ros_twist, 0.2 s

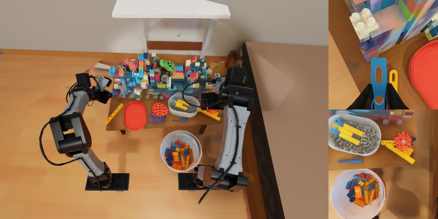R 274 -272 609, 47 0 -88, 1 -100 1, 98. L 444 257 427, 55 -34 -77, -46 -88 6, 14. Camera -122 -49 1233, 50 -1 -86, -1 -100 0

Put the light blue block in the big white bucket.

right_twist: {linear: {x: 0.000, y: 0.000, z: 0.000}, angular: {x: 0.00, y: 0.00, z: 0.00}}
right_gripper: {position: 0.098}
left_twist: {linear: {x: -0.076, y: -0.110, z: 0.022}, angular: {x: 0.07, y: 0.11, z: -0.05}}
left_gripper: {position: 0.000}
